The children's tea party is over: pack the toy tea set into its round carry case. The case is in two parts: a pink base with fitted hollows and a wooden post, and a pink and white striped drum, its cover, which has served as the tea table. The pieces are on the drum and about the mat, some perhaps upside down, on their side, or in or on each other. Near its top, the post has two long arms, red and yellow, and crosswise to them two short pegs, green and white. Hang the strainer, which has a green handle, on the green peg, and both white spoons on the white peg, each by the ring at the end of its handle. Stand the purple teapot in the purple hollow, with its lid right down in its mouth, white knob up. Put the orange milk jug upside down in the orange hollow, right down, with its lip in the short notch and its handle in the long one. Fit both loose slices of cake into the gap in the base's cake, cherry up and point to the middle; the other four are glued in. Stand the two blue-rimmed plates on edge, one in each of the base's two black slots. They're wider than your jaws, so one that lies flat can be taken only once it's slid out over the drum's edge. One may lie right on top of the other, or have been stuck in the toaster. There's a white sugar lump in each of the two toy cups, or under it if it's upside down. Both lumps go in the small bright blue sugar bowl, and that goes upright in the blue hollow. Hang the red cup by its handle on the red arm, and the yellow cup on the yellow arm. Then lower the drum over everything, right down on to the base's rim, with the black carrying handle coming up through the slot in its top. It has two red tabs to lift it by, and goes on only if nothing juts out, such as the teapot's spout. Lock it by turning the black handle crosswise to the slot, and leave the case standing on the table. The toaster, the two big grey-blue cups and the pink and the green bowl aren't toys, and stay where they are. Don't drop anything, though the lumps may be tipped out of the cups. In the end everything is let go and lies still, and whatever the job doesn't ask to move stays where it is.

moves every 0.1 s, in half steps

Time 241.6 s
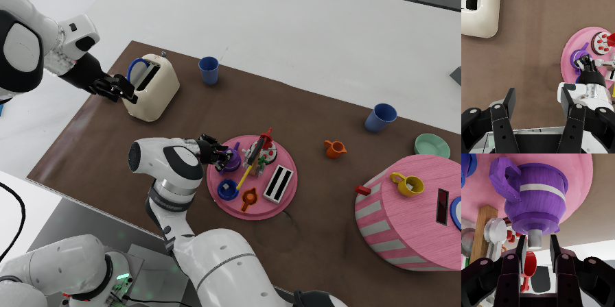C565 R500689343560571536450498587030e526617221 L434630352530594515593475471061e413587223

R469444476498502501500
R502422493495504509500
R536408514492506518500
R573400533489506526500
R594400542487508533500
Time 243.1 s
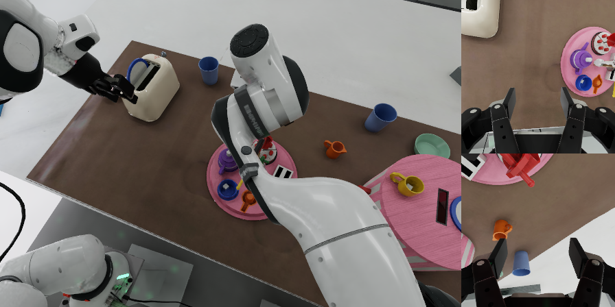C565 R541652359533592523465490593070e553601228 L434630352530594515593475471061e413587223

R548512501491500521500
R560516500490500523500
R551516497491500521500
R555516498492500523500
R557514497492500524500
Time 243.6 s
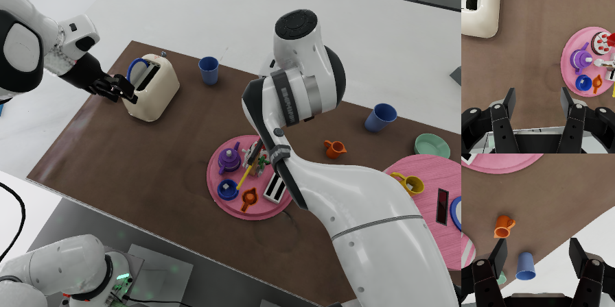C565 R555652361526595519469490595070e559600230 L434630352530594515593475471061e413587223

R566514498491500525500
R550514495492500523500
R552516497492500523500
R552518495490500523500
R562518495491500525500
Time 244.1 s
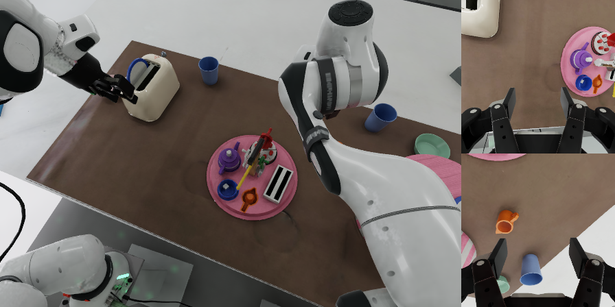C565 R570653362516598515473489596070e566599232 L434631352530594515593475472061e413587223

R545516495491500521500
R546522492490502523500
R546530491489502526500
R550534491489502526500
R556548489487502527500
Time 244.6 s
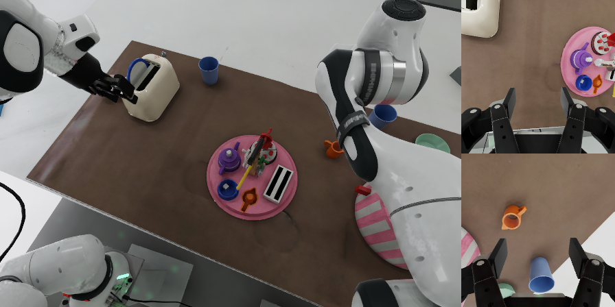C565 R584656361505599510478491597070e573600234 L434631352530594515593475472061e413587223

R555562487488504529500
R551572487488504529500
R545582482488504529500
R540586476486504529500
R535588473486504529500
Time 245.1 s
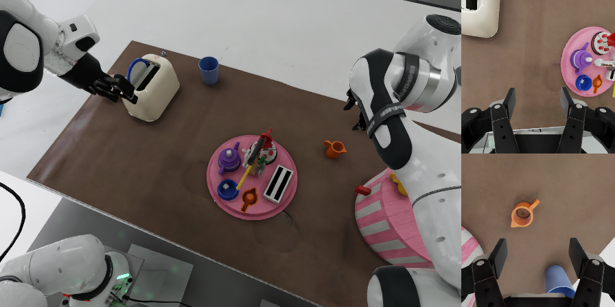C565 R597667357491600504484495599070e580602236 L434631352530594515593475471061e413587223

R520568479490502523500
R515572479490502523500
R513578478490502523500
R513582478491502525500
R502584484493502520500
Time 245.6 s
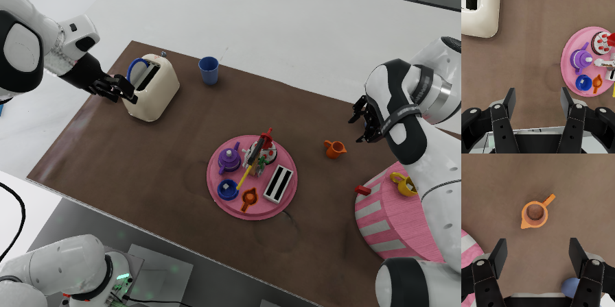C565 R604680353481598498488500599070e584604238 L434631352530594515593475471061e413587223

R490578491495500515500
R478568498500500511500
R471558503501498508500
R473550502501498508500
R477542501501498508500
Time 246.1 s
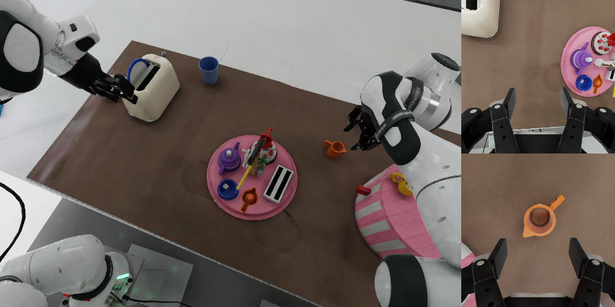C565 R603689352478597496488502599070e585605239 L434631352530594515593475471061e413587223

R480538504503498507500
R482536503503498507500
R482536503503500507500
R482536503503500507500
R482534503502500506500
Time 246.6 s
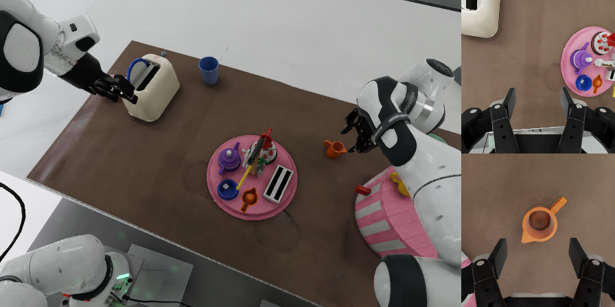C565 R602693352477597496488501599070e585605240 L434631352530594515593475471061e413587223

R482528503502498506500
R483522505502498506500
R484520504502498506500
R486518503502498506500
R486518503502498506500
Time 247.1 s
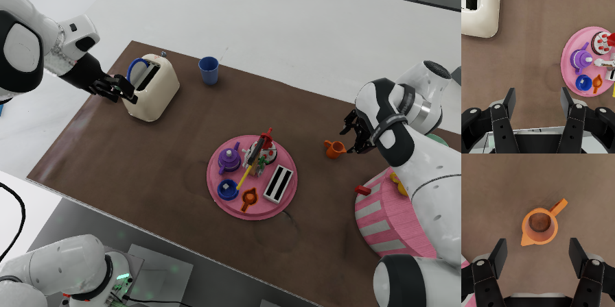C565 R601694352477597496488501599070e585605240 L434631352530594515593475471061e413587223

R486518503502498506500
R489516504
R494512502
R499506503
hold
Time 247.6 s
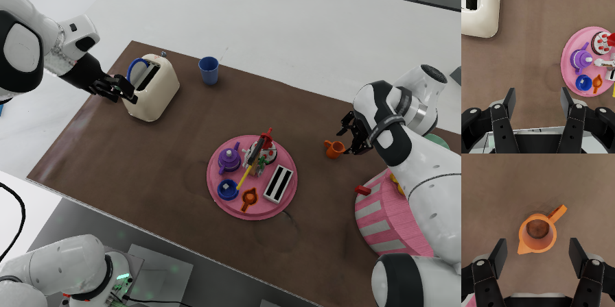C565 R600696352475597497487500599070e585606240 L434631352530594515593475471061e413587223

hold
R502496499
R502496499
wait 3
R495506498
R490516495
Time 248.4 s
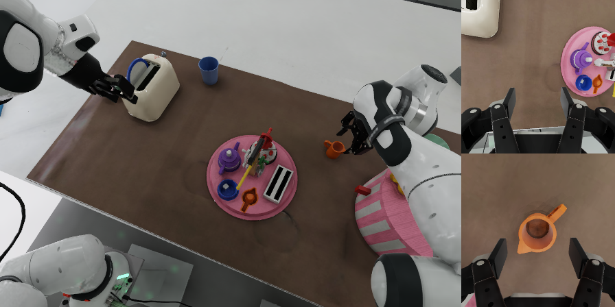C565 R600697352475597497487500599070e584606240 L434631352530594515593475471061e413587223

R488526496
R487532494
R490532495
R492530497
R493526498
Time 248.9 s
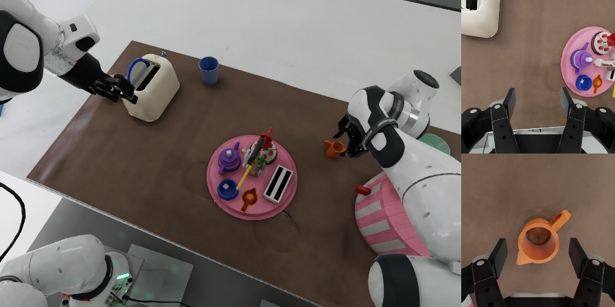C565 R598701352476597497487500599070e583606240 L434631352530594515593475471061e413587223

R493524498
R493524498
R494524500
R494520500
R494514500
